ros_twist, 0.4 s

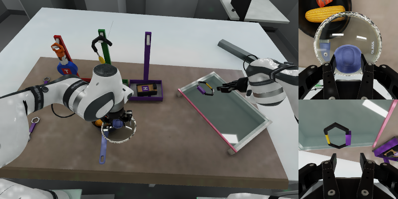R 579 -421 194, 49 41 -77, -57 82 8, 48. L 328 124 170, -4 -1 -100, 15 -99 0, 53. Camera 5 0 851, 57 -2 -82, 4 -100 5

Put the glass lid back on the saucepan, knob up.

right_twist: {linear: {x: 0.000, y: 0.000, z: 0.000}, angular: {x: 0.00, y: 0.00, z: 0.00}}
right_gripper: {position: 0.048}
left_twist: {linear: {x: 0.075, y: 0.092, z: 0.001}, angular: {x: 0.03, y: 0.06, z: 0.00}}
left_gripper: {position: 0.013}
